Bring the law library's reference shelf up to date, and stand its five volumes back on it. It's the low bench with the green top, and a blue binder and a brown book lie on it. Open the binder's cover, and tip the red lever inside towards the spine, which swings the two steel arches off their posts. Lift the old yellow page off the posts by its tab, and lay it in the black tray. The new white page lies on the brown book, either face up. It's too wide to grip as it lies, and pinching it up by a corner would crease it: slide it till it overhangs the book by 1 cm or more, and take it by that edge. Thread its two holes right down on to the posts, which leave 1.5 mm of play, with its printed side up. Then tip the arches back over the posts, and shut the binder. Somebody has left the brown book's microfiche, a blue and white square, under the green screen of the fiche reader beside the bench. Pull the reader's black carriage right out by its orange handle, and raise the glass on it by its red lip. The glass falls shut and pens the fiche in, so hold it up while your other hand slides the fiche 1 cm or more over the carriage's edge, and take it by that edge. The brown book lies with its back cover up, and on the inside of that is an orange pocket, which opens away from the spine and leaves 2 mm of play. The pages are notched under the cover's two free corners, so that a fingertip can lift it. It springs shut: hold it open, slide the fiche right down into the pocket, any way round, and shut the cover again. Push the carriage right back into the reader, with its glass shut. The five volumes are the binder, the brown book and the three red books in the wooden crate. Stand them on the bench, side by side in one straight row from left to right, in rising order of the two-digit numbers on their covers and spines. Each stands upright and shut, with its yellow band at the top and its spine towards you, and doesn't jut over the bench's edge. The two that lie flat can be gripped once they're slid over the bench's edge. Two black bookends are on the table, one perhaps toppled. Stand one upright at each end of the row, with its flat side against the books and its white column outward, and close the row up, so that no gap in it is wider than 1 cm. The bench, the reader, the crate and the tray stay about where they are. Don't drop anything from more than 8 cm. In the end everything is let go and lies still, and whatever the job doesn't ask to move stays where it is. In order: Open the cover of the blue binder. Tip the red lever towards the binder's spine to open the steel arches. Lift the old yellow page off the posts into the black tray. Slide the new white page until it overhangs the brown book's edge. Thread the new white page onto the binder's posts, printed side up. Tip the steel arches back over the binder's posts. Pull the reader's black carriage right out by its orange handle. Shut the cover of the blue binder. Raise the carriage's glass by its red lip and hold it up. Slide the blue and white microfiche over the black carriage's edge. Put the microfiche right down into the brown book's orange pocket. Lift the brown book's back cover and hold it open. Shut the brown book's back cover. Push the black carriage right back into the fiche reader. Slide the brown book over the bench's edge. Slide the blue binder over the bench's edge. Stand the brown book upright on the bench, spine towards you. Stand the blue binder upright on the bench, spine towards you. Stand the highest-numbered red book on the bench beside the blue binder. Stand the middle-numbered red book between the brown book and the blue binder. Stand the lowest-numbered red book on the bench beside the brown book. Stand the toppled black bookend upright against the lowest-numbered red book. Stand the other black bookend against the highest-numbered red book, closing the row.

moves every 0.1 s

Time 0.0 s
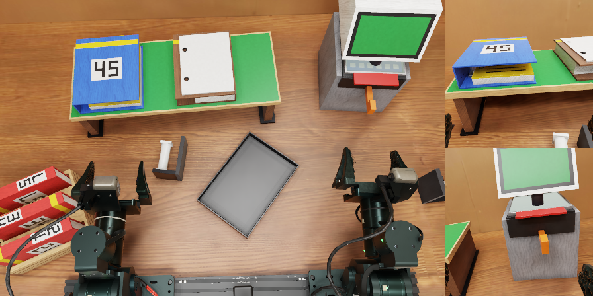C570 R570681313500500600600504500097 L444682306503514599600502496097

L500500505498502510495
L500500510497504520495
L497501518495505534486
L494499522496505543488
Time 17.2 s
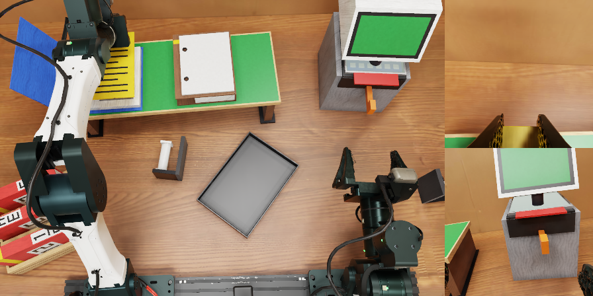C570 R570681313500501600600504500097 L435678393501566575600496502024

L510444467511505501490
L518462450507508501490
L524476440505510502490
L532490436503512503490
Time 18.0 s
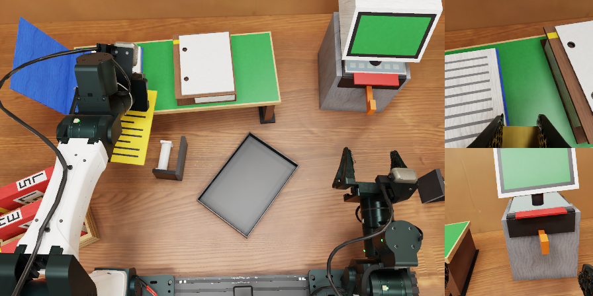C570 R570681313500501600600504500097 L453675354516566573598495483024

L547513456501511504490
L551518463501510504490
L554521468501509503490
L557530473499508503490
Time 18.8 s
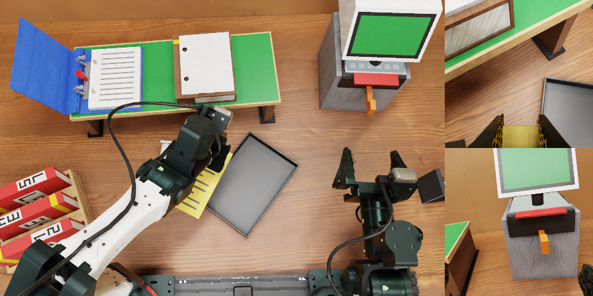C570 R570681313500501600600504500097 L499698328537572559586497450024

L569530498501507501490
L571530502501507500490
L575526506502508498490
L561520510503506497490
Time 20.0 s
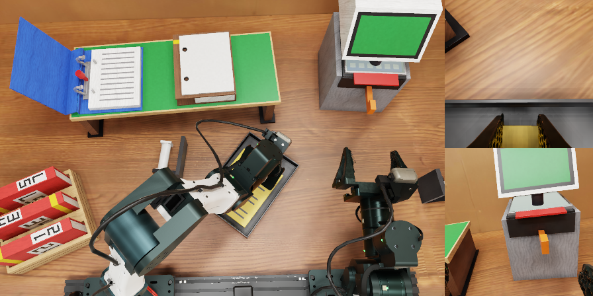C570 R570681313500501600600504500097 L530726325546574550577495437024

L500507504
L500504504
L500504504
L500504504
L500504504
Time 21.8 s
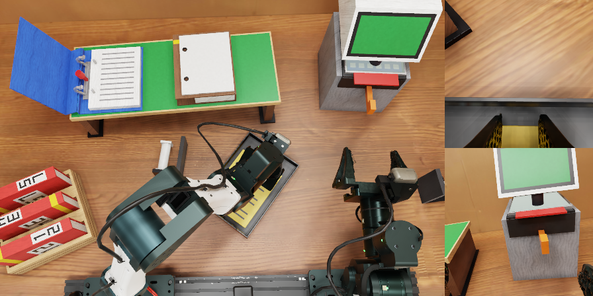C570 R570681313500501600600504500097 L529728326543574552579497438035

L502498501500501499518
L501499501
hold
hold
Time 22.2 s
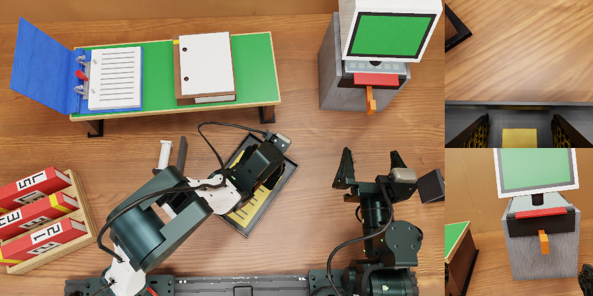C570 R570681313500501600600504500097 L530728326544573552579497438045

hold
hold
L501474508502499498500
L502448516505497495500
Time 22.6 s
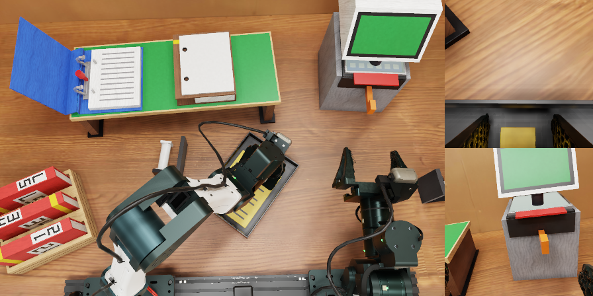C570 R570681313500501600600504500097 L530727326543575551578497438045

L500421517506497494500
L498402517506496493500
L493399516505496495500
L490405515504495496500
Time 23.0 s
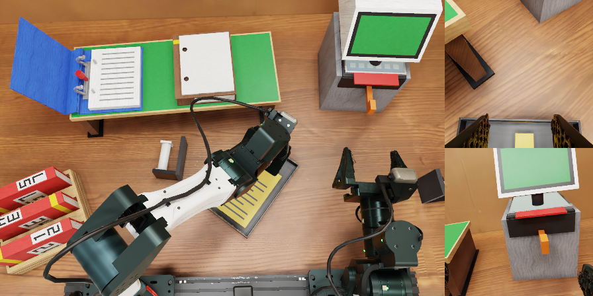C570 R570681313500501600600504500097 L529702329543573553580497439045

L482413522504492497500
L477418528503490497500
L469434541502486498500
L463448551501483499500
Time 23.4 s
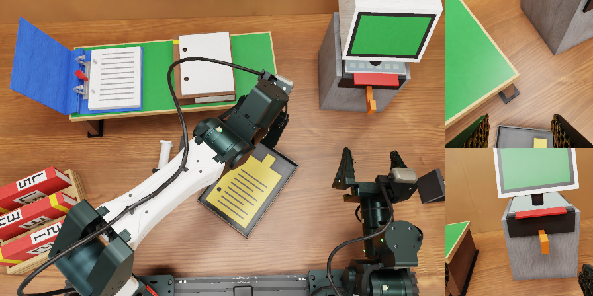C570 R570681313500501600600504500097 L523679338538573556585497447045

L456463560500479500500
L453479565498477501500
L449493567498476501500
L448497568499475501500
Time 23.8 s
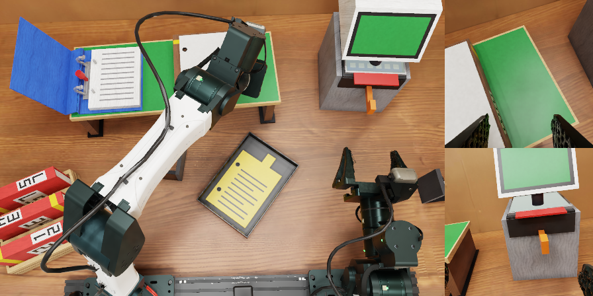C570 R570681313500501600600504500097 L510670360525574562594496466045

L446502567499475501500
L446505567499474501500
L447510563499475500500
L449512560500476500500
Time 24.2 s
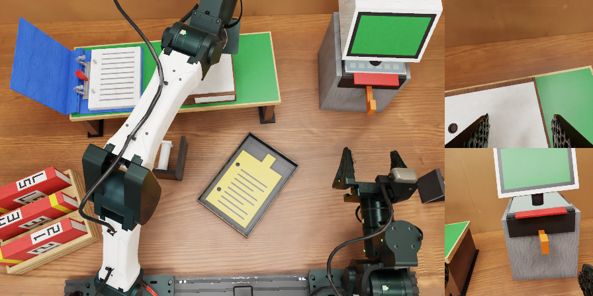C570 R570681313500501600600504500097 L495672383509575565599497490045

L463515546500481500500
L476518535500486500500
L487526518500491500500
L491533508500494500500
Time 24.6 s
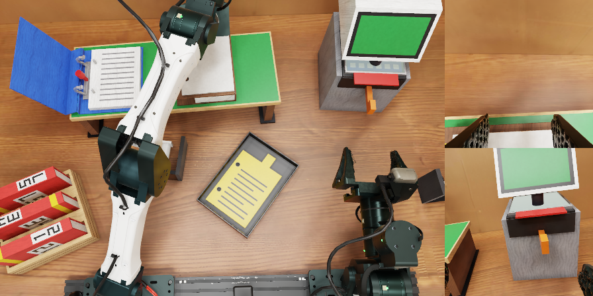C570 R570681313500501600600504500097 L490678395503574567600495500045

L489538501498495501500
L487536495496495502500
L488519497498495501500
L488511497499495501500
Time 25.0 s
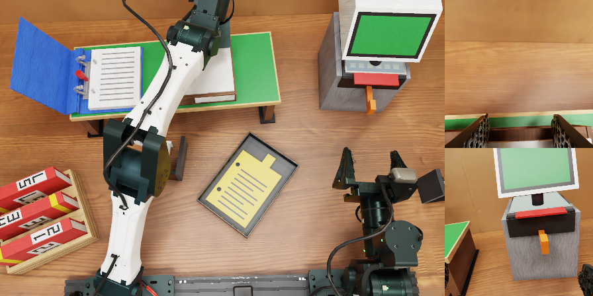C570 R570681313500501600600504500097 L490689395502576565600496501045

L488505497500496501500
L488504496499496501500
L488503494498496501500
L488502494498496501500
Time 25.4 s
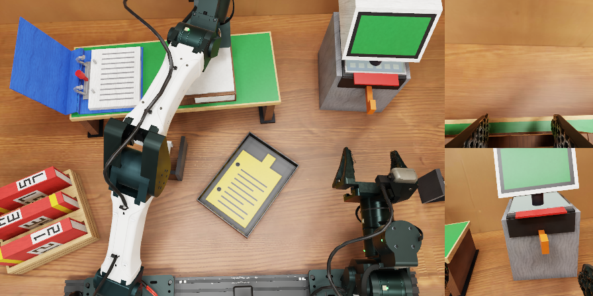C570 R570681313500501600600504500097 L490690396502575567600496501045

L488503494498496501500
L488503494498496501500
L489502495498497501500
L490503496498497501500
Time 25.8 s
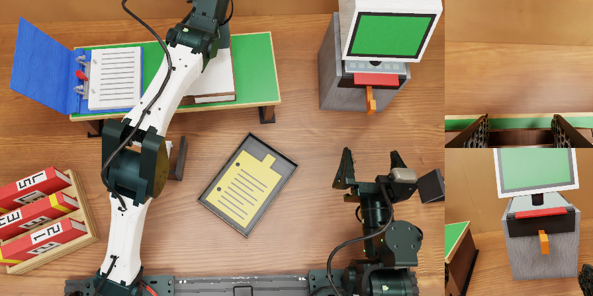C570 R570681313500501600600504500097 L489690395501575566600496503045

L492503498
L495503498
L498502499
L500502499
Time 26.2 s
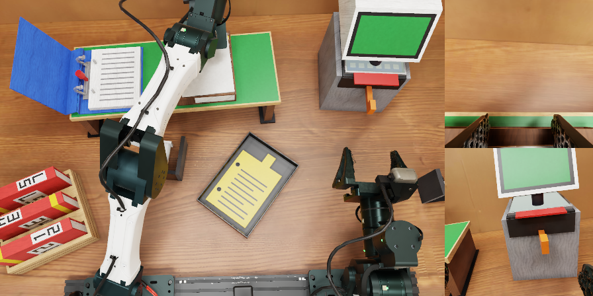C570 R570681313500501600600504500097 L487690395500575566600496505045

L500502500
hold
L507501493500501500500
L514501487500502500500
L514502482
L514502482
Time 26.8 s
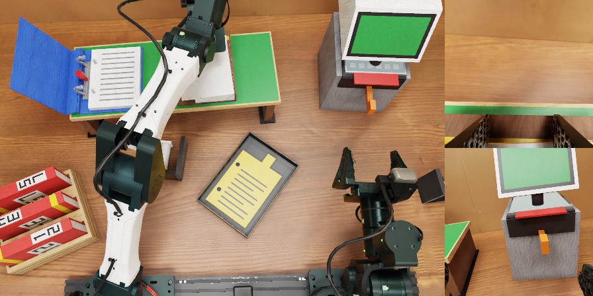C570 R570681313500501600600504500097 L486689392498575566600496507045

L514503481500503500500
L514504481499503500500
L512505482499503500500
L511506483499503500500
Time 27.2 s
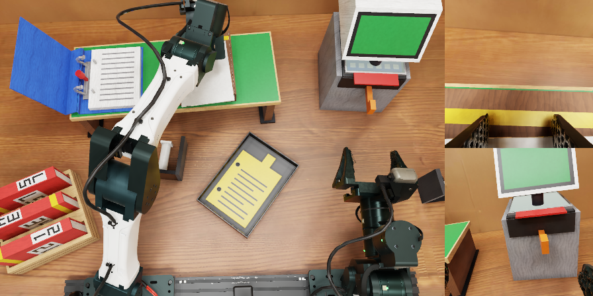C570 R570681313500501600600504500097 L485689387497575566600497508045

L510508484499503500500
L510509486498503500500
L511509490498503500500
L512509492498503500500
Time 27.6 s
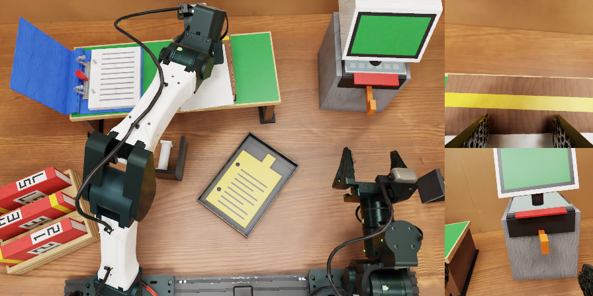C570 R570681313500501600600504500097 L485689384497574567600496508045

L512499493500504499500
L512489493501504499500
L512476493504504498500
L512464494507504496500
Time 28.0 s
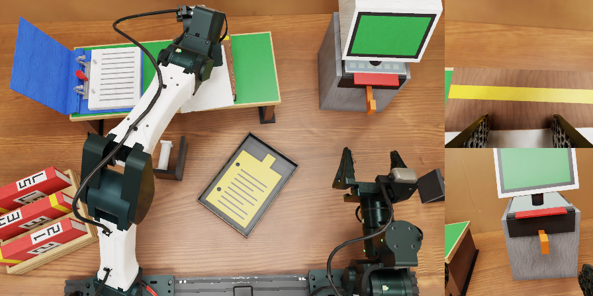C570 R570681313500501600600504500097 L484688382497575566600497509045

L513453496510504495500
L514443498512504494500
L514450498511504495500
L514459499509504496500
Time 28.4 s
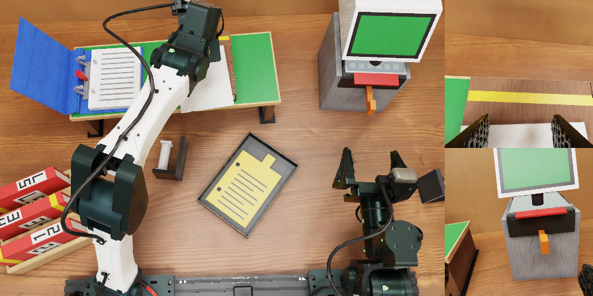C570 R570681313500501600600504500097 L483679381498571570599494508045

L515470500507504496500
L515476501506504497500
L515476501506504497500
L515476501506504497500
L515476501506504497500
L515476501506504497500
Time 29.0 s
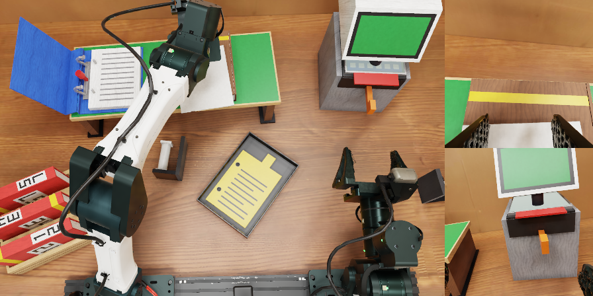C570 R570681313500501600600504500097 L484678380499570571600494508045

L513477501505503497500
L510480503505503497500
L505486503504502498500
L502493502
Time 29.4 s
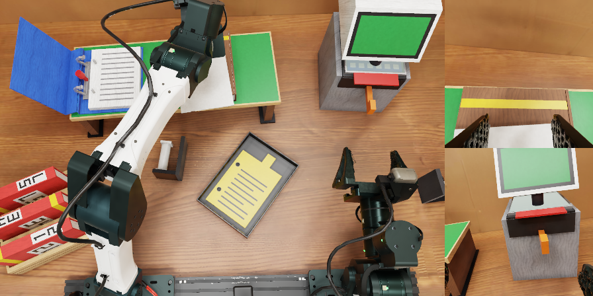C570 R570681313500501600600504500097 L487673380503567574599491505045

L501498501
hold
hold
L500502501
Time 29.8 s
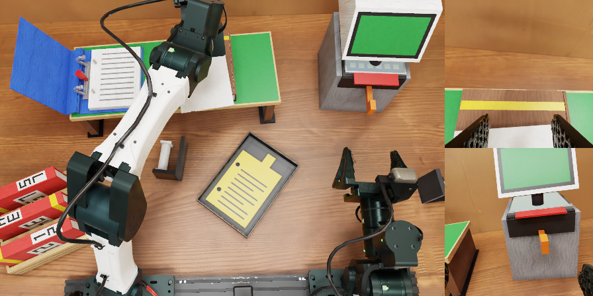C570 R570681313500501600600504500097 L487672381503567575599490504045

L500502500
L500503500
L500503500
L500503500
L500503500
L500503500
R497502504498503509500 L490506494502505506500
R494505508495506518500 L481509488504510512500
R472509513492500527488 L476511475508518520500
R456507516492495533488 L474507470512522524500
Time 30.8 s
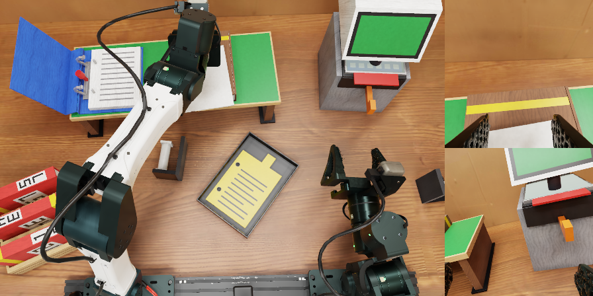C570 R564684315495506600599515504091 L486672378506560580600497494045

R448503516493493537486 L471505464516527529500
R449505516491493539491 L473506461519530532500
R449506516490493540487 L474510458520532534500
R446505516489493540491 L476514456521534536500
